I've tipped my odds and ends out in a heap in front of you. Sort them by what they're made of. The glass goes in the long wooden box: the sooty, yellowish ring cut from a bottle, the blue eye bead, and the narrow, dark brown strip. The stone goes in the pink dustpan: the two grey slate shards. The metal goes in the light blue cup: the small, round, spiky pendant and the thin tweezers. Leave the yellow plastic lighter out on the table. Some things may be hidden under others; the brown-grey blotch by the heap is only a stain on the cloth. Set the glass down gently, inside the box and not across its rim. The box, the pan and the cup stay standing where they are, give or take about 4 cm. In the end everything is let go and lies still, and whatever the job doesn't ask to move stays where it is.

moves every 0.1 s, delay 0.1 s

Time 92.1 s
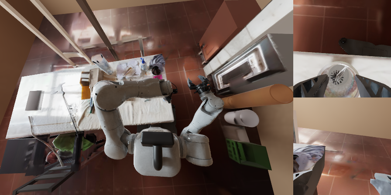C576 R582664330478529593597499524079e570689212 L535685295530595503518497402033e454577273

L502497499
hold
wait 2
L489505505500497500500e493501501
L459521515501489501500e477503503
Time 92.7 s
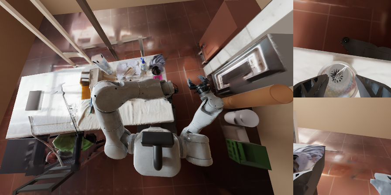C576 R582664330478529593597499524079e570689212 L535684295529596505523499403033e453576272

L420540520501479503500e458507503
L394554507498472505500e446512502
L390556486495471505500e444515498
L407547470494474505500e452515496
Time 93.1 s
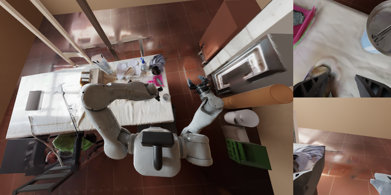C576 R582664330478529593597499524079e570689212 L503699301522596516552502415033e438578272

L441530471495483504500e469511496
L477513483497494502500e488505498
L495504495
L499501499
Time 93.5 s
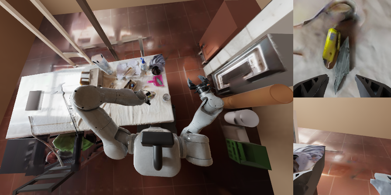C576 R582664330478529593597499524079e570689212 L483709293515598515568500427033e427582271

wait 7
L500506500
L501511500500499500500
L500514501
L500514501
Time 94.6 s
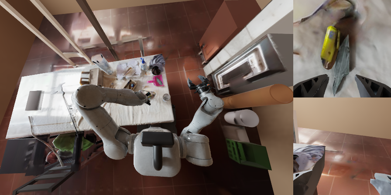C576 R582664330478529593597499524079e570689212 L483712293515598514568500427033e427584273

L499513501
L500513501
L500510501
L500507501
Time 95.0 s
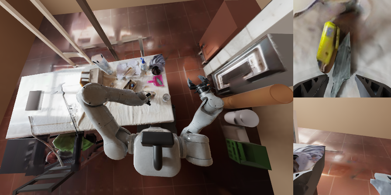C576 R582664330478529593597499524079e570689212 L483717293515598514569500427033e429587275

L500503502500500500482
L499501502500500500482
L500500501500500500490
L499500500500500500493
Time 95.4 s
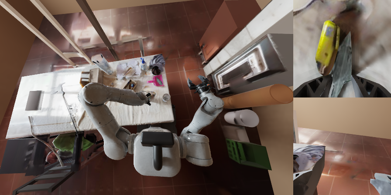C576 R582664330478529593597499524079e570689212 L483718293515598514569500427023e429588276

L499500500500500500493
L499500500500500500493
L501499499
L503498497
L503494497
L503489499
L502486502
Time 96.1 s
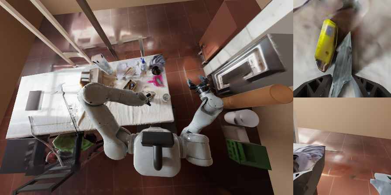C576 R582664330478529593597499524079e570689212 L483717292515598513569499427023e429588275

L502486502
L502487502501508500490
L502487501501517500490
L500485502501519500490
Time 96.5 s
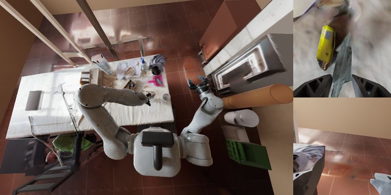C576 R582664330478529593597499524079e570689212 L484712292516598512562500422023e428584273

L499484502501518500490
L500490503501510500490
L500496503
hold
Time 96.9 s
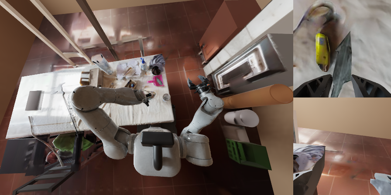C576 R582664330478529593597499524079e570689212 L484708292519598509546500411023e427580270

L500499502
L500499502
L500499502
L500499502
L500499502
L500499502
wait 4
L501500503e501500501
L503501509500501499490e504501503
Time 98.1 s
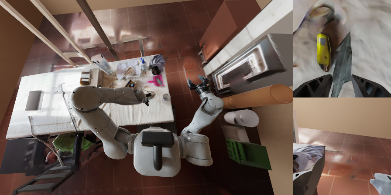C576 R582664330478529593597499524079e570689212 L483707293518598510546500411023e427580270

L507502518500502498490e508503505
L510504527501503497504e511505508
L513504534501504496490e515506510
L514504539501505496493e518508512
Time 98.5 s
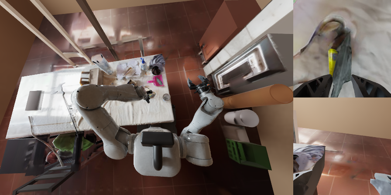C576 R582664330478529593597499524079e570689212 L487708301522597510542500409023e431581272

L515503544502507496493e521510513
L517502545502509497493e523511513
L517501545502510498490e525513513
L519499544502512498490e526514512
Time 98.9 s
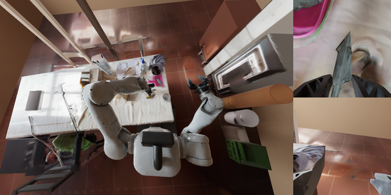C576 R582664330478529593597499524079e570689212 L495708321529595508528500404023e441586277

L518497541502513499490e527515511
L518495537501514500490e527516510
L517494532501515501490e527517509
L516493528501515502490e526517507
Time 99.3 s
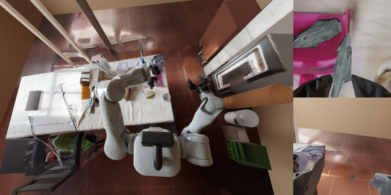C576 R582664330478529593597499524079e570689212 L502706334530595504509501400023e450591281

L514492522500514504490e524517506
L512492518500513504490e522516504
L512492514500512503490e520515503
L509493511500511504490e517513502
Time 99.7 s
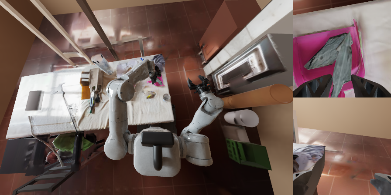C576 R582664330478529593597499524079e570689212 L507702342526597498488501401023e460597283

L507494508500508504490e514511501
L505496505500506503490e510507500
L502498502500504501490e505504500
Le501502500
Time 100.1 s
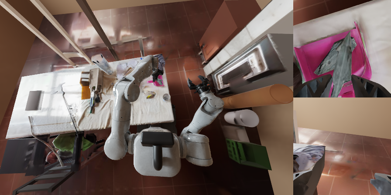C576 R582664330478529593597499524079e570689212 L510699345520598495477500403023e465601284

hold
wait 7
L501505502
L501510503
L501513502500500500504
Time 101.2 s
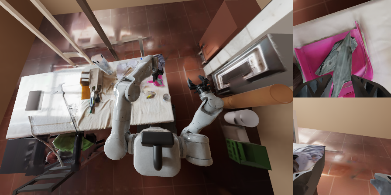C576 R582664330478529593597499524079e570689212 L510700346521598495477500403023e466602284

L502513502
L501513502500500501490
L501514500
L501513499500500500504
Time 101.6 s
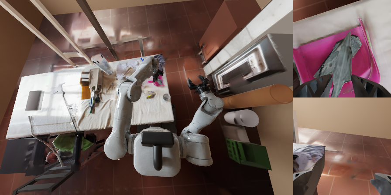C576 R582664330478529593597499524079e570689212 L510705346520598495477500403023e467607285

L500513500
L500513501501500500490
L500513500
L501513499500500500504
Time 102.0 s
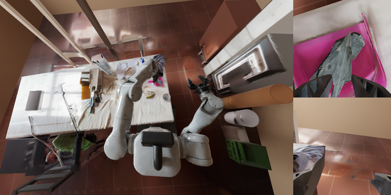C576 R582664330478529593597499524079e570689212 L510711346520598495477500403023e467610285

L501513499
L500510500500500500490
L500507500
L501503501500501500514
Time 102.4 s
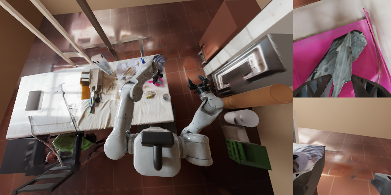C576 R582664330478529593597499524079e570689212 L510715346521598495477500403023e467613286

L501501500500501500505
hold
hold
hold
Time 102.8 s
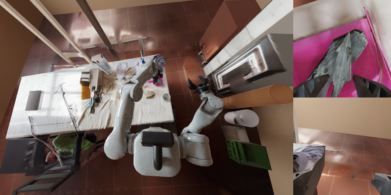C576 R582664330478529593597499524079e570689212 L510716346521598495477500403028e468614286

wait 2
L500494501
L500488501
L500485501
L501485500
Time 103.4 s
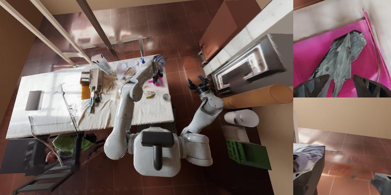C576 R582664330478529593597499524079e570689212 L510713346520598495476500403028e468612285

L501485499500499500540
L501485500500499500540
L501490500500500500529
L501496500500500500510
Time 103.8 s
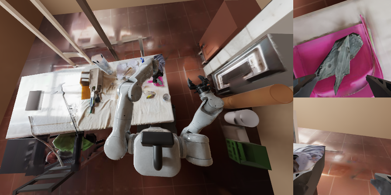C576 R582664330478529593597499524079e570689212 L510708346520598496476500403064e467608285

hold
hold
hold
L501495498e499495499
L499483494500500502500e500482496
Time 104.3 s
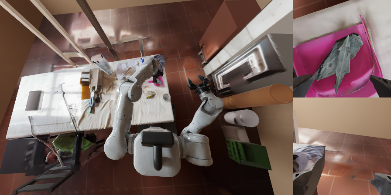C576 R582664330478529593597499524079e570689212 L510707346520598495476500403070e467606284

L496467490501501504500e500465491
L492455485502501507500e500452484
L487450480503500509500e501446478
L484451475503500509500e501446472
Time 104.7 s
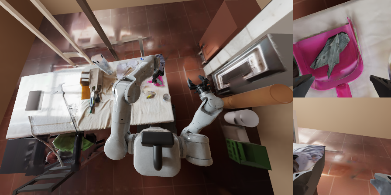C576 R582664330478529593597499524079e570689212 L507694341512599497476500403070e467593280

L482456474502500508500e501452471
L483466478502500507500e501463474
L487480486502499505500e500478482
L494492494e500491492
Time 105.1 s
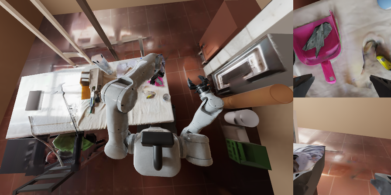C576 R582664330478529593597499524079e570689212 L501678332501600500476500403070e468576270

L499498498
hold
hold
hold
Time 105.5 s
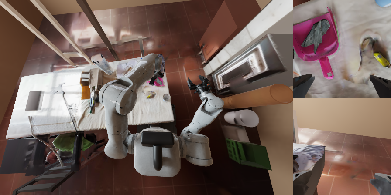C576 R582664330478529593597499524079e570689212 L500677331500600500477500403070e467574269

hold
hold
hold
hold
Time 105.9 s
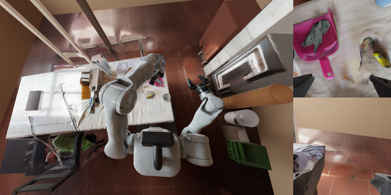C576 R582664330478529593597499524079e570689212 L500677331500600500477500403070e467574269

hold
hold
hold
hold
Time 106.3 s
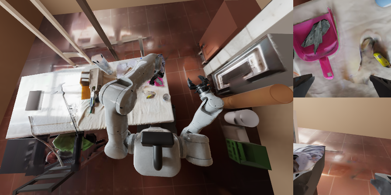C576 R582664330478529593597499524079e570689212 L500677331500600500477500403070e468574269

hold
hold
hold
hold
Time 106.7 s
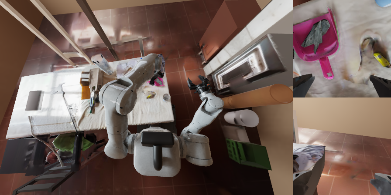C576 R582664330478529593597499524079e570689212 L500677331500600500477500403070e468574269

done
